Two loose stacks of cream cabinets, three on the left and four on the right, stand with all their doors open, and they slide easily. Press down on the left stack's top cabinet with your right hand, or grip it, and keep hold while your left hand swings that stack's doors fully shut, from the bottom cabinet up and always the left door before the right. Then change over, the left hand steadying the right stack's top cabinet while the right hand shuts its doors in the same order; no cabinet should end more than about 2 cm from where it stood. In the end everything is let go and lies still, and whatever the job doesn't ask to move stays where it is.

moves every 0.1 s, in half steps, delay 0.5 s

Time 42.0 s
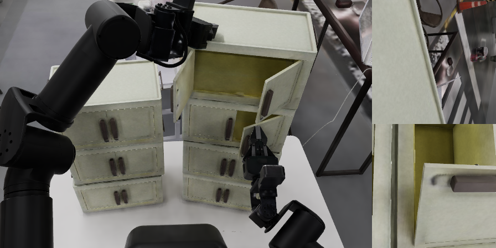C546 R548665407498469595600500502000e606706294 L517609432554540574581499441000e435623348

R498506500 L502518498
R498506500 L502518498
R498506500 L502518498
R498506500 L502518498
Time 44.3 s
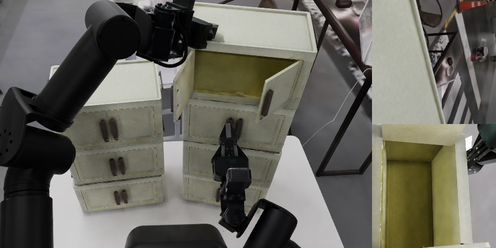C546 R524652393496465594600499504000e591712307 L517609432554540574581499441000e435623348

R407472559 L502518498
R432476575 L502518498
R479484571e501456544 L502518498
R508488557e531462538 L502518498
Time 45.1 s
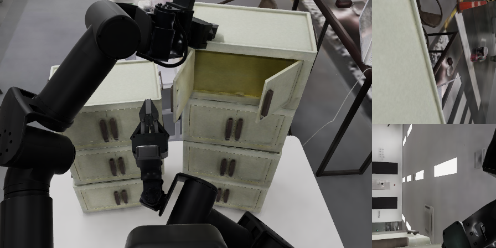C546 R479637399490460591599500511000e552709333 L517609432554540574581499441000e435623348

R642500508 L502518498
R638498536 L502518498
R619500567 L502518498
R596500585 L502518498
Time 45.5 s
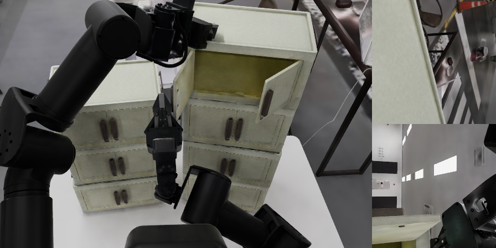C546 R492636399489460591599500512000e566706334 L517609432554540574581499441000e435623348

R562502579e515498491 L502518498
R538502563e496502502 L502518498
R515500535 L502518498
R509498517 L502518498
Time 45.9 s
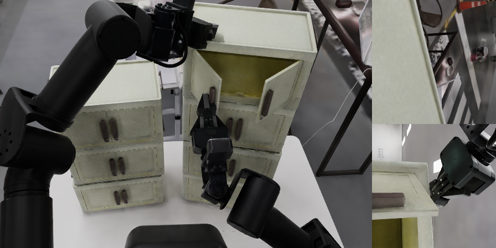C546 R518635405489459591599500512000e585706326 L517609432554540574581499441000e435623348

R494494477 L502518498
R486496451502504502500 L502518498498502506500
R502496418502506502500 L502518498498502506500
R525500404500506500500 L502518498
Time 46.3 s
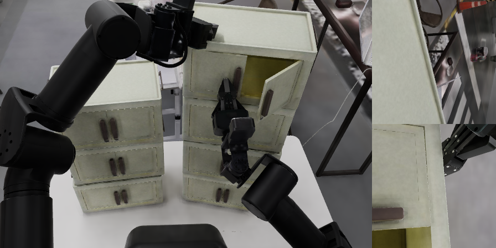C546 R526636417490460591599499511000e589705324 L517609432554540574581499441000e435623348

R558498396500508498500 L504518498
R576500397500510498500 L504518498
R589500410500508500500e574492387 L502518498
R596502423e578478359 L502518498
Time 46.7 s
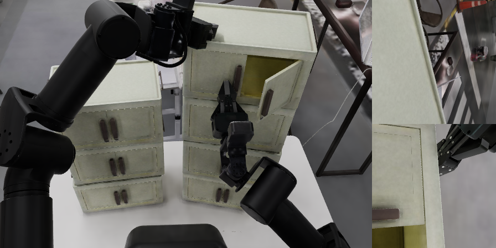C546 R525636409493459591600500508000e591706320 L517609432554540574581499441000e435623348

R598504455 L502518498
R595506483 L502518498
R569508517 L502518498
R545508539 L502518498
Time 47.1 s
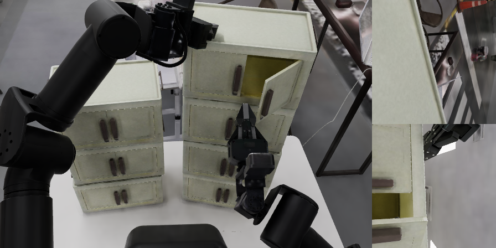C546 R539635389498459591600500502000e602705305 L517609432554540574581499441000e435623348

R496502550 L502518498
R462496549e500486580 L502518500
R445494566e485492603 L502518498
R446492584 L502518498
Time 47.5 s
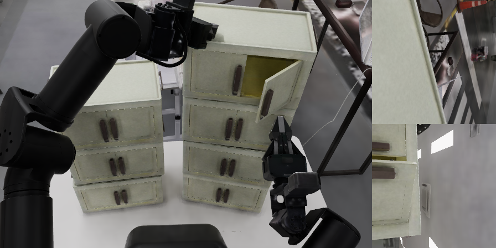C546 R556635384498459591600500502000e611701287 L517609432554540574581499441000e435623348

R461492589 L502518498
R474490586 L502518498
R487494567 L502518498
R495494546 L502518498
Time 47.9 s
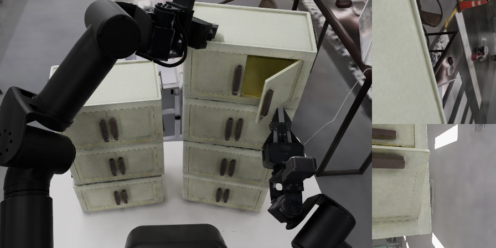C546 R552637396499460592600500501000e609701296 L517609432554540574581499441000e435623348

R498494522 L502518498
R500496506 L502518498
L504518498
L504518498
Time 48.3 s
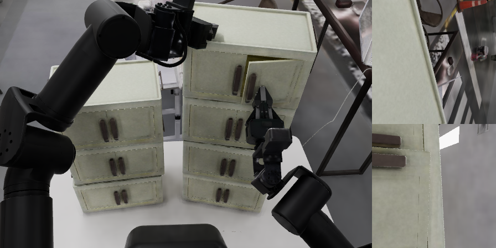C546 R547636413499460592600500501000e603702311 L517609432554540574581499441000e435623348

L504518498
L504518498
L502518498
L502518498
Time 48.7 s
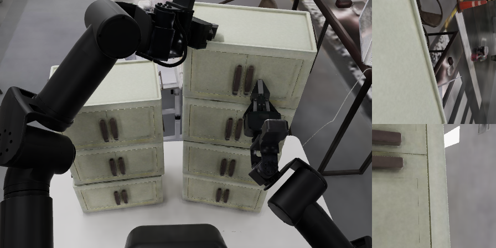C546 R546636415499460591600500502000e602702313 L517609432554540574581499441000e436621347

L504518498
L504518498
L504518498
L502518498
L502518498
R498500478 L502486496
R495502458 L500454494
R491514433 L488436477
R488524423 L475434460
R487532425500498498540 L460454445502500500540
R489536433500498498540 L451468434502500498540
R492538449498498500540 L445482428502502498540
R493532459498498500540 L443494428500502500540e419512490
R496522474498500500540 L454498443502500500540e431506485
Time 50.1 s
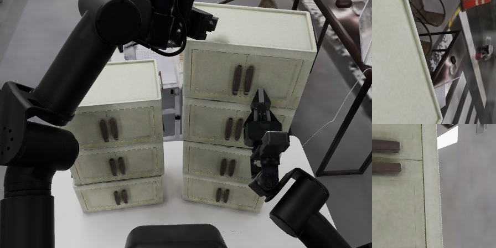C546 R546637406499459591600500501000e604702309 L515602429554543572580500440000e438616344

R497516484498500500540 L461498461504496502540
R497508490500500500539 L483500479502500502538
R496504494500500500526 L494500496500500502524
R496500496500498500513 L500500498500500502512
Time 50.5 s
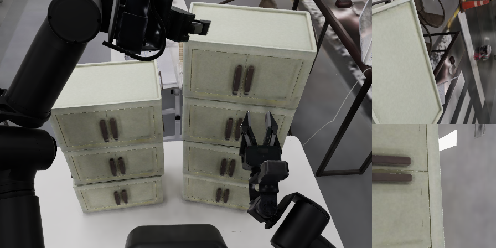C546 R544644393498459591600500502053e607703298 L505597413556543571579498439053e426617343

hold
hold
hold
hold
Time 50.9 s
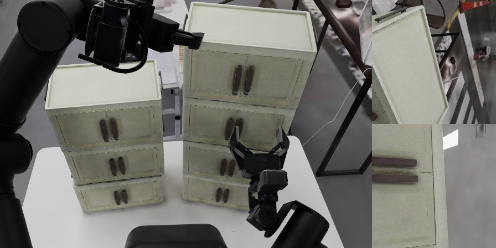C546 R544646391499459591600500501104e608703295 L500596409554542573580499440105e418618341

hold
hold
hold
hold
hold
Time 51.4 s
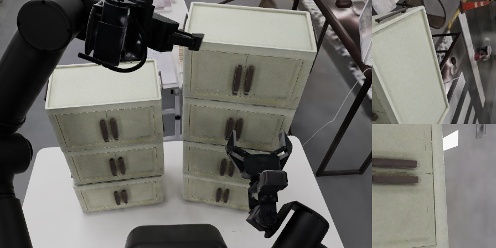C546 R544646391498459591600500502107e608703295 L500596409554543573580500441107e418618341

hold
hold
hold
hold
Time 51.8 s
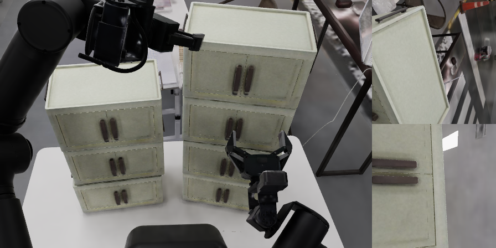C546 R543646391498459591600500502107e609703295 L500596409554543573580500441107e418618341

hold
hold
hold
hold
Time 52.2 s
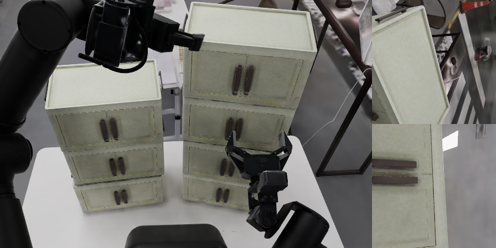C546 R543646391498459591600500502107e609703295 L500596409554543573580500441107e418618341

hold
hold
hold
hold
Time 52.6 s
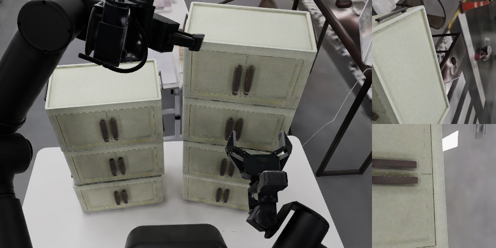C546 R543646391498459591600500502107e609703295 L500596409554543573580500441107e418618341

done
